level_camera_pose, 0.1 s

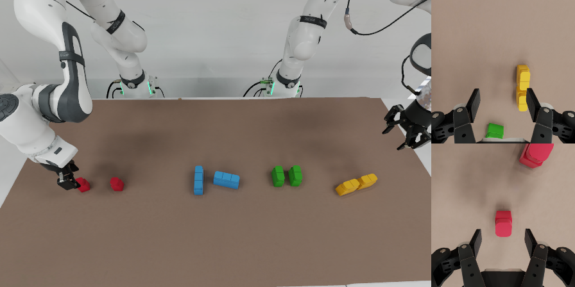R -463 714 364, 1 100 1, 40 0 -92, 67. L 602 598 457, 0 100 0, 28 0 -96, 66. Camera 791, 2 81 59, 100 -2 0
R384678341501600501540500408067 L650650364500600500528500404066

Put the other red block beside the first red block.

R384689340501600500537500407066 L651649364
